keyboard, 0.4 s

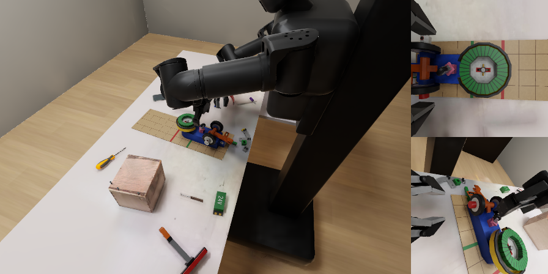R 91 736 937, 4 62 -79, -79 50 36, 42. L -17 716 788, -1 100 0, 41 0 91, 106. Camera 851, 0 73 68, 100 0 0

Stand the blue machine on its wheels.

L> f15 x1
